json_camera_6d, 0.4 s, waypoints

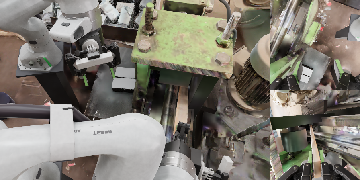R 124 117 622, 26 -28 93, -18 93 33, 16. L -104 -32 666, 11 74 66, -95 27 -15, 74. Camera 974, 0 -49 -87
{"right": {"position": [0.124, 0.117, 0.622], "rotation": [0.948, 0.254, -0.191, -0.182, 0.927, 0.328], "gripper": 0.016}, "left": {"position": [-0.104, -0.032, 0.666], "rotation": [0.295, 0.611, -0.735, -0.950, 0.273, -0.155], "gripper": 0.074}}

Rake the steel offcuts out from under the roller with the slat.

{"right": {"position": [0.123, 0.116, 0.617], "rotation": [0.953, 0.247, -0.176, -0.181, 0.929, 0.322], "gripper": 0.000}, "left": {"position": [-0.104, -0.032, 0.666], "rotation": [0.296, 0.611, -0.734, -0.949, 0.275, -0.155], "gripper": 0.075}}
